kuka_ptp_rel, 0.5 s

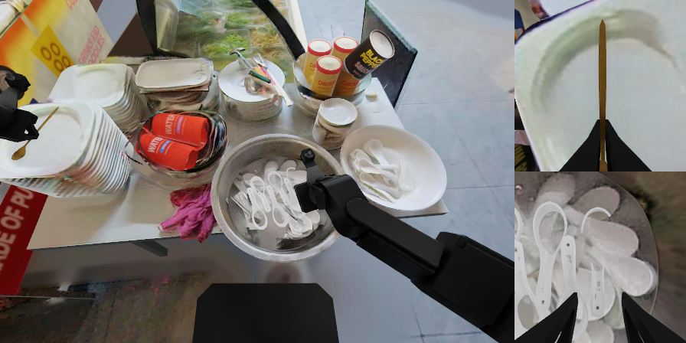R joints -15 25 55 -98 -28 -33 62, 477 -103 74, 40 14 -91, 33 -94 0, 45. L joints 27 -45 3 59 26 -33 -72, 579 579 203, 32 17 -93, -16 -96 -22, 4. Torso joints 0. Base. Camera 220 28 638, 50 0 -87, 0 -100 -1

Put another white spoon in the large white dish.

R: PTP_REL {A1 0.50, A2 0.00, A3 0.00, A4 0.15, A5 -0.21, A6 0.12, A7 -0.14}
R: GRIP(46.1)
L: PTP_REL {A1 0.06, A2 0.03, A3 -0.05, A4 0.01, A5 0.00, A6 0.04, A7 -0.05}
L: GRIP(0.0)
